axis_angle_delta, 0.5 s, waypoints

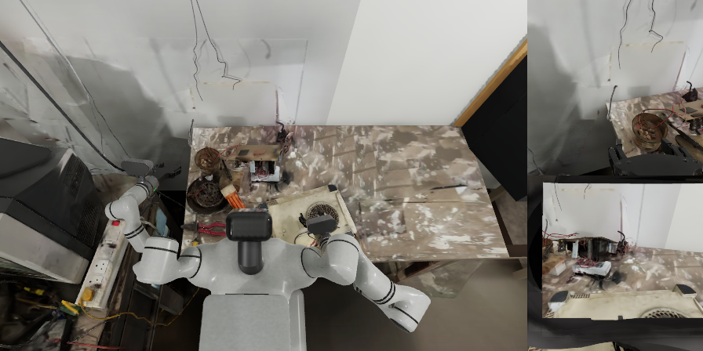R 269 -224 102, 79 15 -59, 20 -98 3, 66. L 425 338 222, 79 -19 -58, -23 -97 1, 66. Camera -200 -32 1267, 49 0 -87, 0 -100 0

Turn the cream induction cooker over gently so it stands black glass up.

right position: 13.3 4.1 -1.3; rotation: -0.20 0.97 0.14 32.2
